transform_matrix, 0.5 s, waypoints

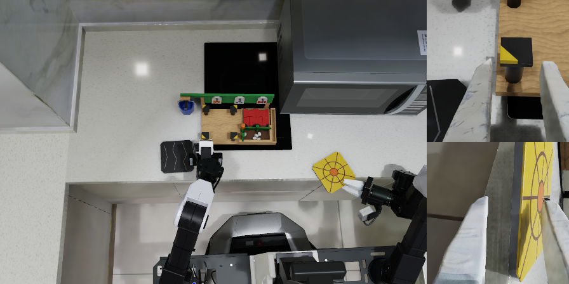R 290 -239 1, 41 85 -32, 35 18 92, 37. L 430 236 74, 91 -2 -41, -4 -100 -3, 30. Camera 59 219 1336, 28 -1 -96, -3 -100 0
right matrix: -0.846 0.346 0.407 0.290 0.486 0.184 0.854 -0.239 0.220 0.920 -0.324 0.001; gripper: 0.037
left matrix: 0.409 -0.037 0.912 0.430 -0.044 -0.999 -0.021 0.236 0.912 -0.032 -0.410 0.074; gripper: 0.030

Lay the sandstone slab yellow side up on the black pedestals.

right matrix: -0.852 0.348 0.391 0.294 0.474 0.195 0.859 -0.219 0.222 0.917 -0.331 0.000; gripper: 0.038
left matrix: 0.408 -0.038 0.912 0.430 -0.044 -0.999 -0.021 0.236 0.912 -0.032 -0.410 0.074
